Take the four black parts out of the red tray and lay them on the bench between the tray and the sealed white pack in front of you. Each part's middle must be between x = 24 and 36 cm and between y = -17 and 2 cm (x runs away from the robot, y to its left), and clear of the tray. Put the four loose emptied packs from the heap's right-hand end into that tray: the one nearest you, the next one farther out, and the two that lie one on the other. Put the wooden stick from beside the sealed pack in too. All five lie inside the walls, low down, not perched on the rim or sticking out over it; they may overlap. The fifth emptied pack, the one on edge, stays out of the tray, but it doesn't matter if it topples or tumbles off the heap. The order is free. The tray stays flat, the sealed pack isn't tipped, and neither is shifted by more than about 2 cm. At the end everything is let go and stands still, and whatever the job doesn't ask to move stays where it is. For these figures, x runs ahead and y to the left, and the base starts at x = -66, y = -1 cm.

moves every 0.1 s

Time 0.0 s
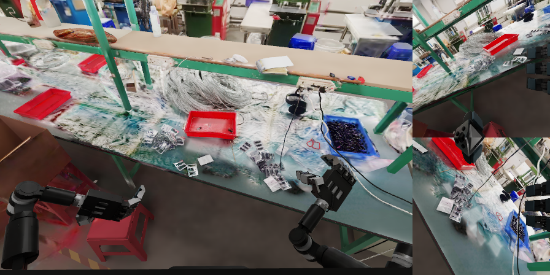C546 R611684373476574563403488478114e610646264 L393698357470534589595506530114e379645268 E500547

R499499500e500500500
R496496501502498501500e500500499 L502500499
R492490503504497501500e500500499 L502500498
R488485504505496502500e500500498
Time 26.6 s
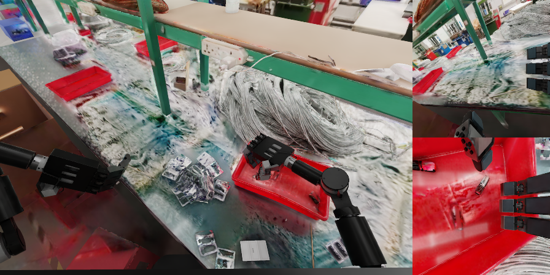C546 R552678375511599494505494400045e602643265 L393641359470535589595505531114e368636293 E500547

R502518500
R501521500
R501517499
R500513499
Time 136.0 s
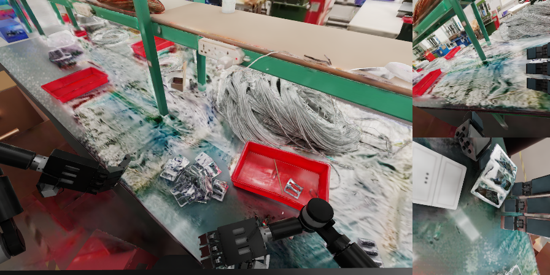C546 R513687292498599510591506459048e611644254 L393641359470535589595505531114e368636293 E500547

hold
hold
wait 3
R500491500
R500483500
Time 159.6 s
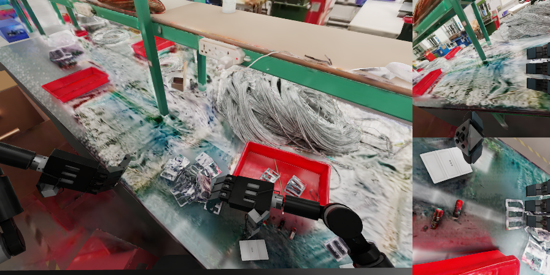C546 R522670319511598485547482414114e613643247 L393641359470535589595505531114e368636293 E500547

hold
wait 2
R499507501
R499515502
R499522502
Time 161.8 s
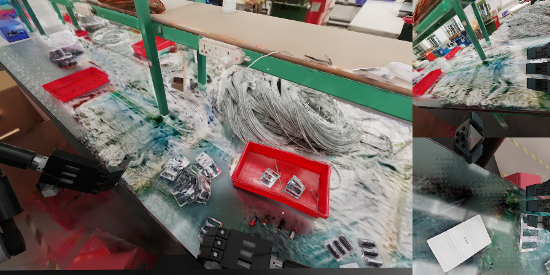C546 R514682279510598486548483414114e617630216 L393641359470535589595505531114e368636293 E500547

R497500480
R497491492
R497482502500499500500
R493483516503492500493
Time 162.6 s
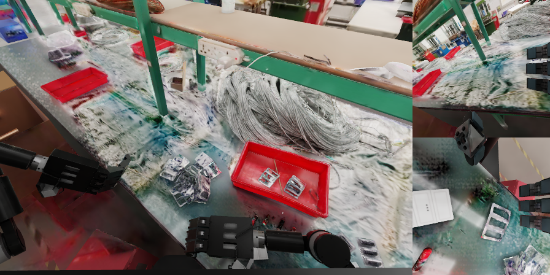C546 R505676294513599500572491431095e608642240 L393641359470535589595505531114e368636293 E500547

R481498543507481500493
R487498532505487500500
R491498522504491501500
R495498510502495500500
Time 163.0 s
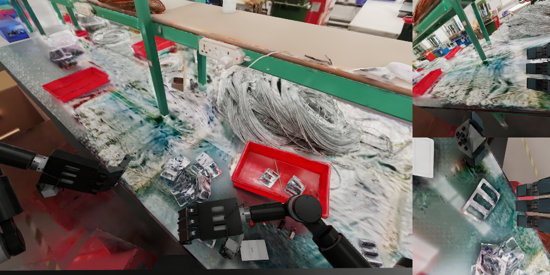C546 R500676305512599509583495444092e602645262 L393641359470535589595505531114e368636293 E500547

R499500502
hold
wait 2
R502500510500502500500
R505501520500504500500
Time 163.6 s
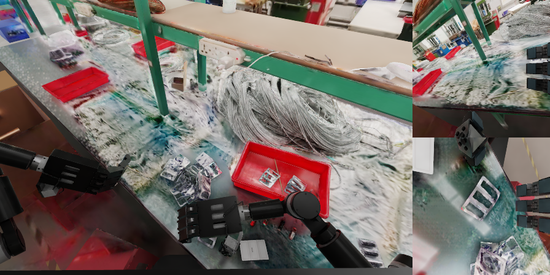C546 R500676307512599509583495444092e602644264 L393641359470535589595505531114e368636293 E500547

R506502525500505500500
R507503526500505500500
R505513516
R502522506
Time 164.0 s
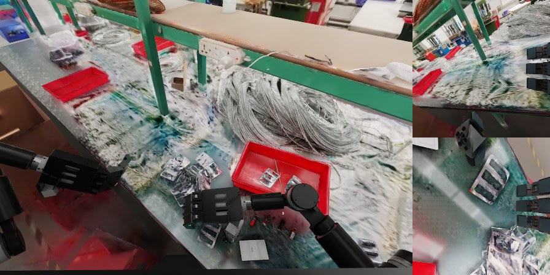C546 R502680317513599509579495439092e602644267 L393641359470535589595505531114e368636293 E500547

R500521501
R500518500
R500510499
R500502499
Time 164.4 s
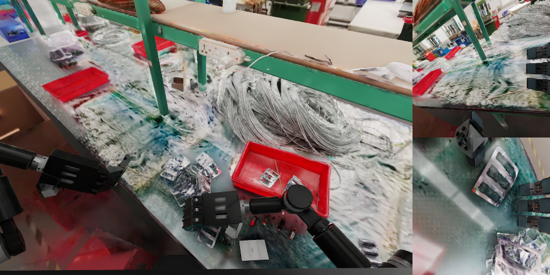C546 R502685317512599508579496439092e602644267 L393641359470535589595505531114e368636293 E500547

hold
hold
R501502500501500504485
R501503500502500508485
R501502499501500508491
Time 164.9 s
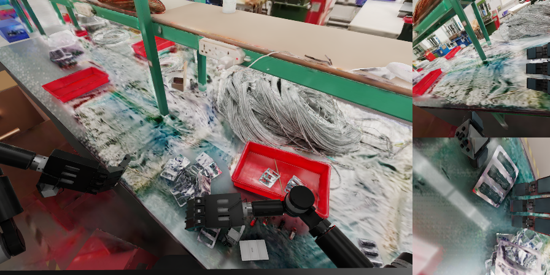C546 R502687316505599511580502439070e603644266 L393641359470535589595505531114e368636293 E500547

R500501499500500507488
R500501499500500503493
R500501500500500500490
R500501501500500500494
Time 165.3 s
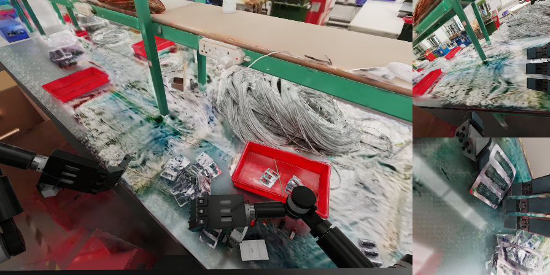C546 R502687316501600510580505440052e604644265 L393641359470535589595505531114e368636293 E500547

R500501501501500500492
hold
hold
hold
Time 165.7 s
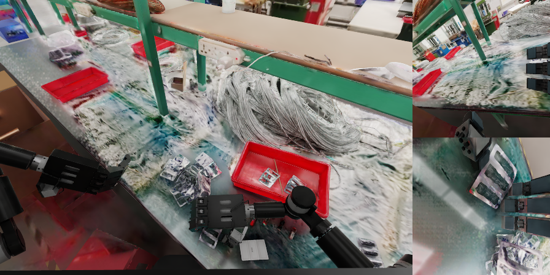C546 R502687316501599510580506440048e604644265 L393641359470535589595505531114e368636293 E500547

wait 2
R500492501
R500483501
R501472500
R501464500
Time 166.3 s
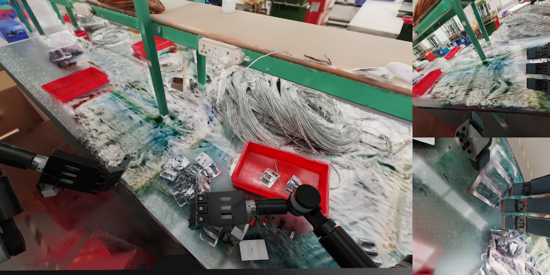C546 R502678316501599510580505440048e605644265 L393641359470535589595505531114e368636293 E500547

R500463501
R500464502
R500473502
R500481502
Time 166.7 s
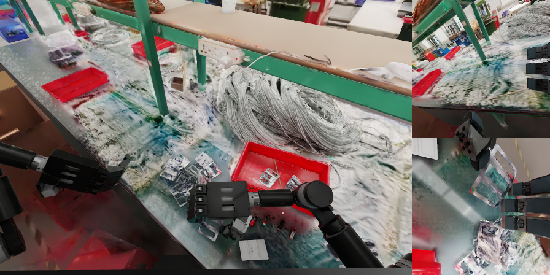C546 R502665316501599510580505440048e605644266 L393641359470535589595505531114e368636293 E500547

R501491501
R500499500
R500500500
hold
R508500507500501500500
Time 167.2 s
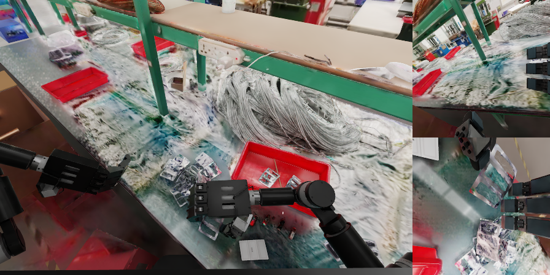C546 R503664316501599511579506440048e605644267 L393641359470535589595505531114e368636293 E500547

R516500514500503500500
R526500522500504500500
R532500528500505500500
R538499533500507500500
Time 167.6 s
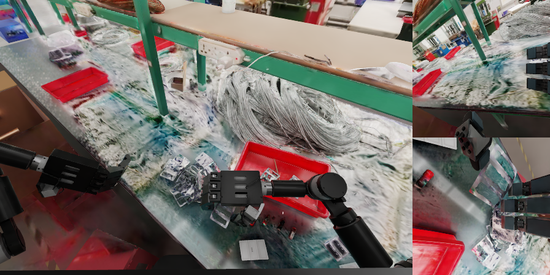C546 R514664327502599511575506434048e612643269 L393641359470535589595505531114e368636293 E500547

R544500537500507500500
R546500539500507500500
R546500538499508500500
R545500539500508500500
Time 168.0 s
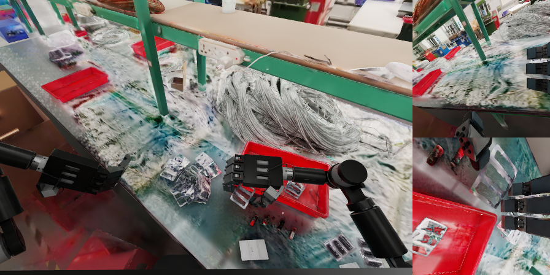C546 R534664343503599510567505426048e621641273 L393641359470535589595505531114e368636293 E500547

R545500539500507500500
R545499539500507500500
R546499539500508500500
R544500537500507500500
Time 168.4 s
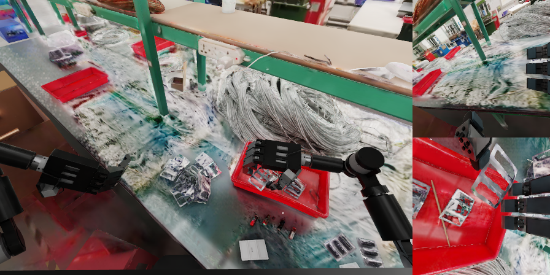C546 R553664360504599509559505419048e627638279 L393641359470535589595505531114e368636293 E500547

R542500536500507500500
R534509529500506500500
R526518522500504500500
R515528513
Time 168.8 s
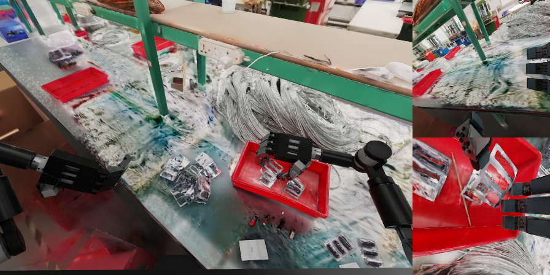C546 R567670372505599510552505415048e629635285 L393641359470535589595505531114e368636293 E500547

R506535506
R502528502
R500520500
R499507500500501500516
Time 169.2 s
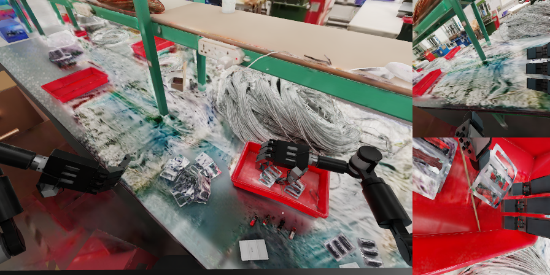C546 R568681373505599509552505415053e627635287 L393641359470535589595505531114e368636293 E500547

R499496499500501500516
R500494500500500500522
R500496500500500500518
R500497500
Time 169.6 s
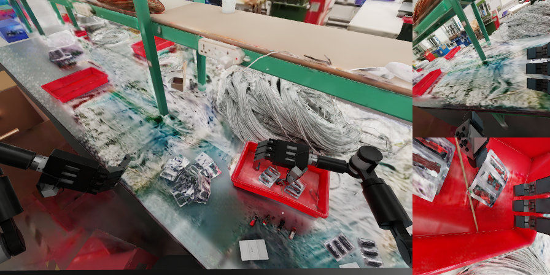C546 R568679372505599509552505415081e627636286 L393641359470535589595505531114e368636293 E500547

hold
hold
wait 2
R500489500
R500478500
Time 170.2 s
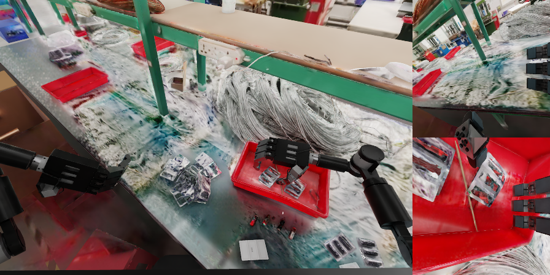C546 R567676372505600509552505415081e628635286 L393641359470535589595505531114e368636293 E500547

R500470497501498500500
R499465494501496500500
R496472483501490500509
R493480473503485500509
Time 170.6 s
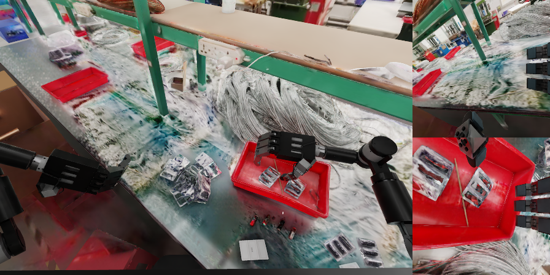C546 R566664367504599511560506420089e631634287 L393641359470535589595505531114e368636293 E500547

R490490462503479500512
R488497455503475500510
R488500455503475500512
R488503456503476500510
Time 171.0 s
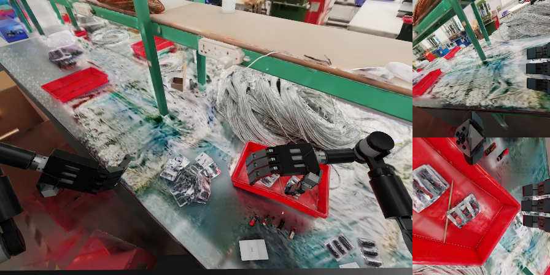C546 R562662348499599516584509447109e631633290 L393641359470535589595505531114e368636293 E500547

R491512466502481500507
R494520476501486500500
R496521487500493500500
R498520495
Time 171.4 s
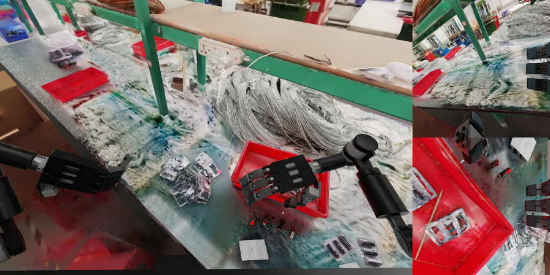C546 R559670339496598517592510462114e628634292 L393641359470535589595505531114e368636293 E500547

R500511499
R500502500
hold
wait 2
R500510500
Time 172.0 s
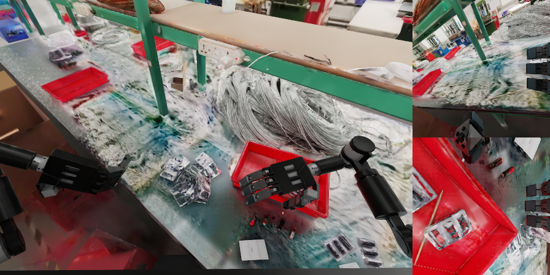C546 R559673340496598517592510462114e627634292 L393641359470535589595505531114e368636293 E500547

R500520500
R500524499
R500526499
R499519500
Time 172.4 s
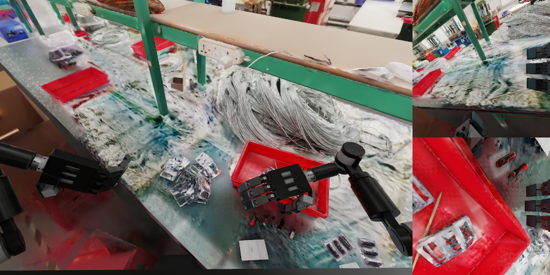C546 R559683339496598517592510462114e625634293 L393641359470535589595505531114e368636293 E500547

R500512500
R501507498
R501504497
R502502494
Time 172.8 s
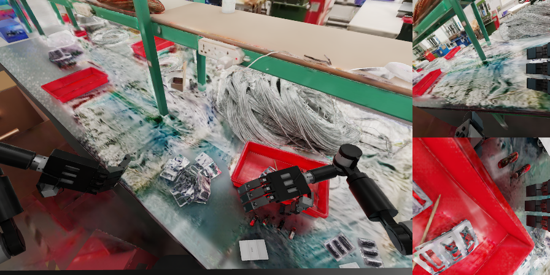C546 R559684339495598517592511462114e625634293 L393641359470535589595505531114e368636293 E500547

R504502492
R505502491
R505501490
R503502494
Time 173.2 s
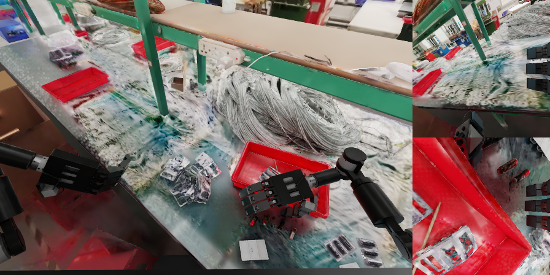C546 R560684336495598518592512462114e627635289 L393641359470535589595505531114e368636293 E500547

R501502498
hold
hold
hold
R501490499
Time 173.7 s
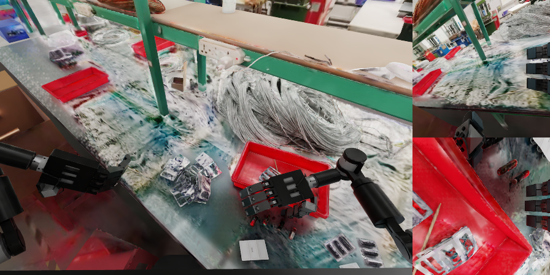C546 R561684335496598517592511462114e627635289 L393641359470535589595505531114e368636293 E500547

R501480498
R500468498
R499457499
R499455499
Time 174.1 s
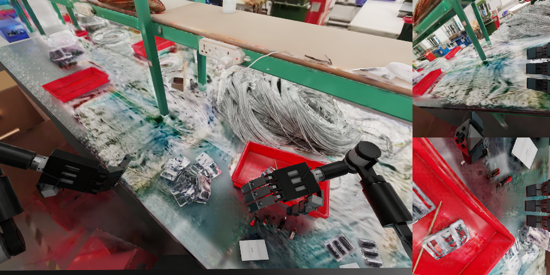C546 R561670333496599516592510463114e631635287 L393641359470535589595505531114e368636293 E500547

R499457498
R499468499
R500478500
R501489500
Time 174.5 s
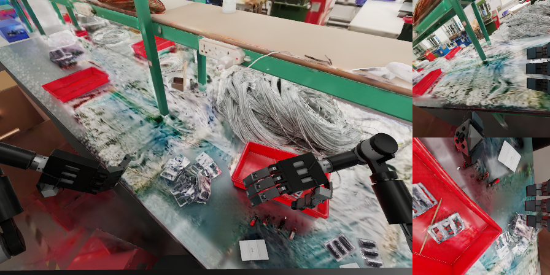C546 R560658333496599517592510463114e633634286 L393641359470535589595505531114e368636293 E500547

R500497500
hold
hold
hold
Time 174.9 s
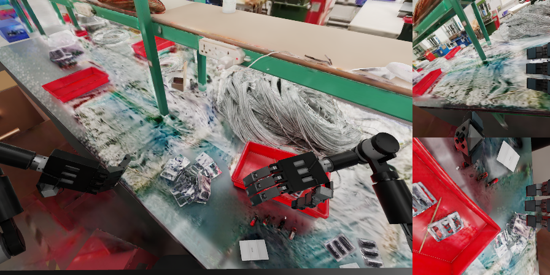C546 R560657333496598517592510463114e633634287 L393641359470535589595505531114e368636293 E500547

hold
hold
hold
hold
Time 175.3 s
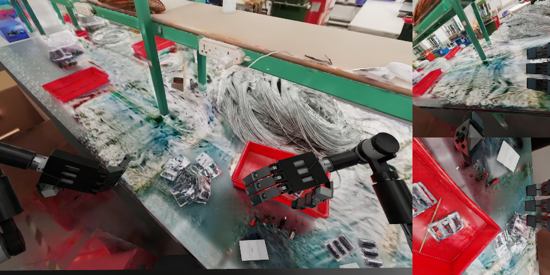C546 R560657333496598517592510463114e633634287 L393641359470535589595505531114e368636293 E500547

hold
hold
hold
hold
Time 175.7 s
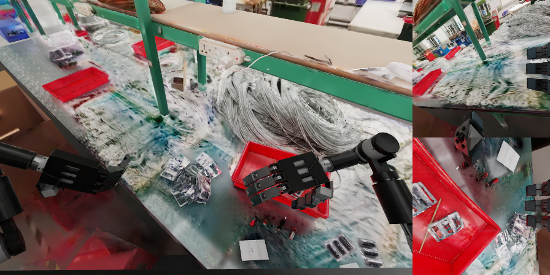C546 R560657333496598517592510463114e633634286 L393641359470535589595505531114e368636293 E500547

done
